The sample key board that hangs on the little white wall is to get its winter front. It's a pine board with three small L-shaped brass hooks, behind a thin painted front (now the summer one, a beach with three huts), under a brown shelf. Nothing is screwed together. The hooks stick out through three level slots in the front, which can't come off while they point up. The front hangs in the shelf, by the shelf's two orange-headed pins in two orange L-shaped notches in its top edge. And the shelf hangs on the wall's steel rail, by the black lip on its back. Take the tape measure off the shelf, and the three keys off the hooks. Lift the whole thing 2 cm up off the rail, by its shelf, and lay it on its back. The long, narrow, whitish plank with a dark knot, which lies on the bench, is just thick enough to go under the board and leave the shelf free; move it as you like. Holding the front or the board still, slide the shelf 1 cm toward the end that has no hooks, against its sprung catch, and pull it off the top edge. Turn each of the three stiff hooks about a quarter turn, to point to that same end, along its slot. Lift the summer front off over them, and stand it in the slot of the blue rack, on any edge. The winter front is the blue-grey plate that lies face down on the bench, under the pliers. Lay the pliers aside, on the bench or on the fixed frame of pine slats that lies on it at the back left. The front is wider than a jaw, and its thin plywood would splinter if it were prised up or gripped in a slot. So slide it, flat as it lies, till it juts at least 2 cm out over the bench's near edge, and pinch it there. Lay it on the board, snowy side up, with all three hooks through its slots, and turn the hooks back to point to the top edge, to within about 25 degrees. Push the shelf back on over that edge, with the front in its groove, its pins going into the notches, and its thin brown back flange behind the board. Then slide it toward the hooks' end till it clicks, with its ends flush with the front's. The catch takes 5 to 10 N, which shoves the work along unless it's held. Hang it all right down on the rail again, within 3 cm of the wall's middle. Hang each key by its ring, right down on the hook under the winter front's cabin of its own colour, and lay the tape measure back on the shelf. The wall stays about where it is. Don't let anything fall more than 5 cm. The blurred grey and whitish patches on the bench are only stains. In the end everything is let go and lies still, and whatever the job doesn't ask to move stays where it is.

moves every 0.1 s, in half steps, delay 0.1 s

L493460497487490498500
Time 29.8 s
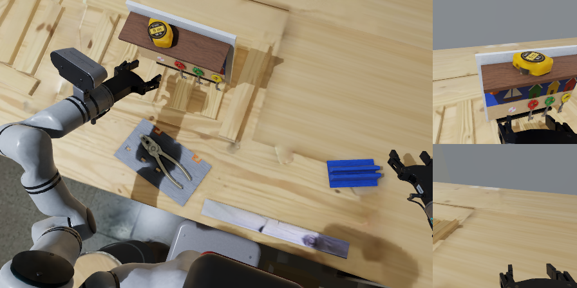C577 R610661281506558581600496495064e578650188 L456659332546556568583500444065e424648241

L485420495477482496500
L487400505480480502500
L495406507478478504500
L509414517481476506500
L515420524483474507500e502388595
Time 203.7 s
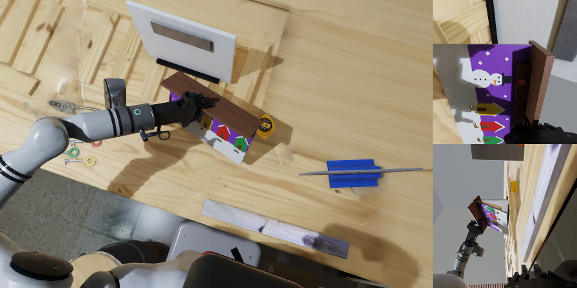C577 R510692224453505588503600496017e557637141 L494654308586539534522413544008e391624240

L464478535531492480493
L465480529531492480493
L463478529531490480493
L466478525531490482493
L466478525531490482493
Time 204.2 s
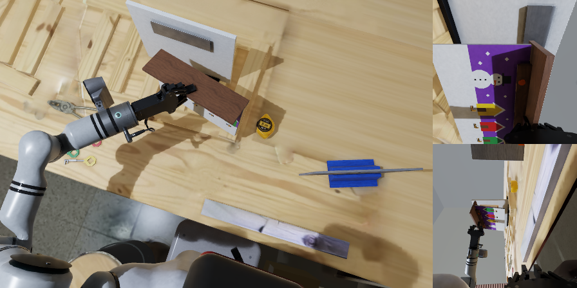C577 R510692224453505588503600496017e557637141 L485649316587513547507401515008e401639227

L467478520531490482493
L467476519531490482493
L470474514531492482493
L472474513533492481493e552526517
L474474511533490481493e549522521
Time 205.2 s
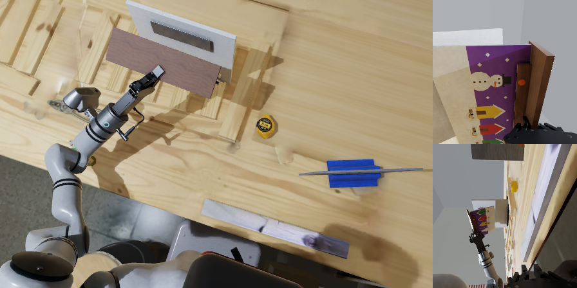C577 R510692224453505588503600496017e557637141 L469639324574461555485411458008e421651231

L507494527474498511493
L504500530468498514493
L503500528470498516493
L501500524476498515493
L502500520480498512493
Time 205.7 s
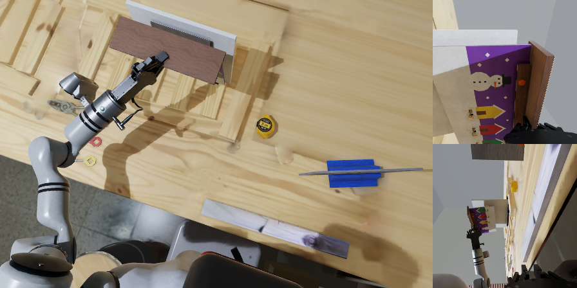C577 R510692224453505588503600496017e557637141 L472637331576481562491402481008e416649227

L498500513489498508493
L498500511493500507493
L498500513489500506493
L503496514489500508493
L503496514489500508493
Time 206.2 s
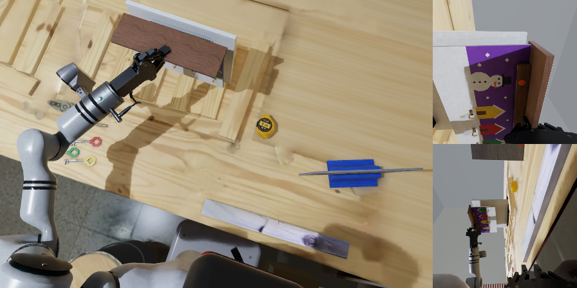C577 R510692224453505588503600496017e557637141 L473637334577494564496400495008e409645228

L501498514489500508493
L498496511493498505493
L497496507
L496498503
L496500503
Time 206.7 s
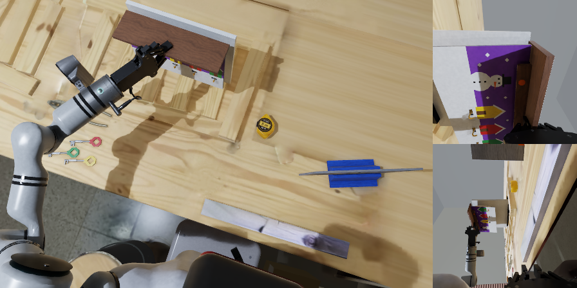C577 R510692224453505588503600496017e557637141 L474637336577501564500400502008e404641231

L496500503
L496498503
L496498503
L496498503
L494500503
L494500503
L496498503
L496498503
L496498503
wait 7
L505504507
L511506516500498502493
L512504518
L510502519
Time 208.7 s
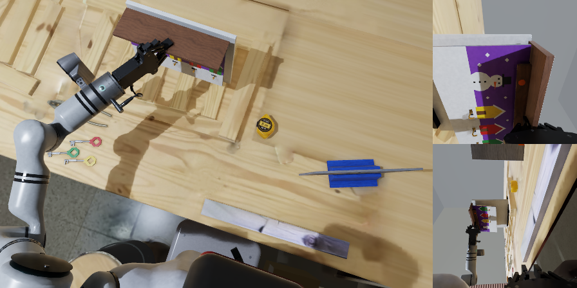C577 R510692224453505588503600496017e557637141 L474638338576502565501400501008e404641232

L506510511
L504516501
L502520500
L502518500
L502512498
